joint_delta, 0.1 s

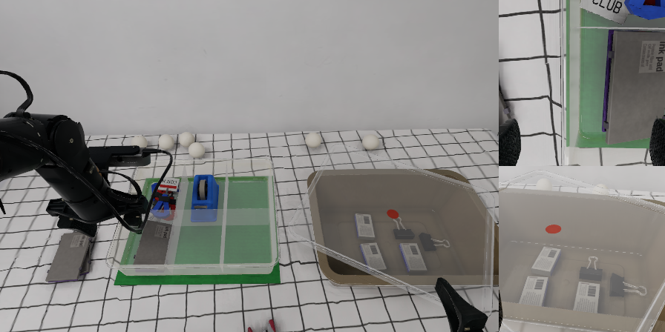R joints 5 0 3 4 20 -6, 177 -274 145, 94 10 -33, 12 -99 3, 100. L joints -7 92 -57 -2 52 -7, 301 259 97, 10 1 -99, 2 -100 -1, 73. Camera 13 18 546, 69 2 -73, 0 -100 -3

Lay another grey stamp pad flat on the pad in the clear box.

L573475515489510578501
